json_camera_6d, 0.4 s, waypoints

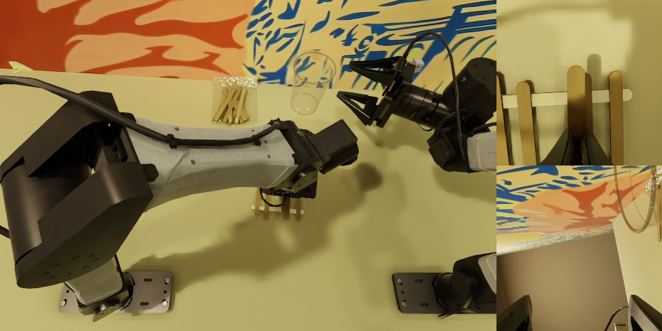R 189 -155 521, -89 -41 22, -8 59 80, 64. L 81 36 598, 8 16 98, 99 11 -10, 8. Camera 587, 1 -43 -90
{"right": {"position": [0.189, -0.155, 0.521], "rotation": [0.455, -0.696, 0.555, -0.076, 0.591, 0.803], "gripper": 0.064}, "left": {"position": [0.081, 0.036, 0.598], "rotation": [0.125, -0.982, 0.144, 0.989, 0.111, -0.102], "gripper": 0.008}}

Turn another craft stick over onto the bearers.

{"right": {"position": [0.189, -0.155, 0.521], "rotation": [0.455, -0.696, 0.555, -0.076, 0.591, 0.803], "gripper": 0.064}, "left": {"position": [0.070, 0.040, 0.605], "rotation": [0.136, -0.981, 0.138, 0.990, 0.128, -0.062], "gripper": 0.004}}
